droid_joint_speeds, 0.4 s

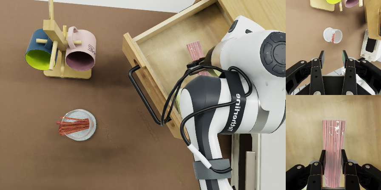R joints -4 24 5 -76 2 110 -21, 725 -354 265, 17 9 -98, 38 -92 -2, 29. L joints 0 -3 -8 -109 -39 106 4, 550 191 312, 4 -61 -79, 5 -79 61, 44. Camera 553 -140 1010, 10 -8 -99, 5 -99 9

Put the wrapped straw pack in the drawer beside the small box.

[0.00, 0.03, 0.00, -0.04, 0.00, 0.05, 0.00, 1.00, 0.00, 0.00, 0.00, 0.00, 0.00, 0.00, 0.00, 0.50]
